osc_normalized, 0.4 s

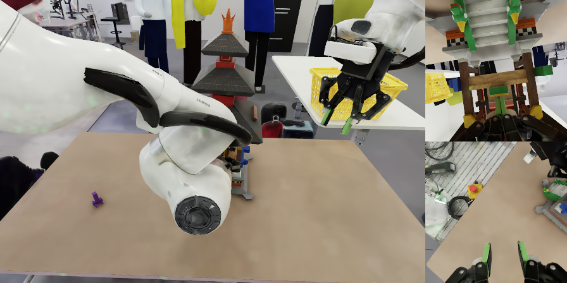R 353 -248 315, -25 28 -93, 75 66 0, 42. L 427 5 153, 91 -10 -41, 11 99 0, 0. Camera -101 18 577, 82 1 -57, 3 -100 2

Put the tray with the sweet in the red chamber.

[0.000, 0.000, 0.000, 0.000, 0.000, 0.000, 0.05, 0.028, -0.004, -0.049, -0.024, -0.240, 0.004, 1.00]
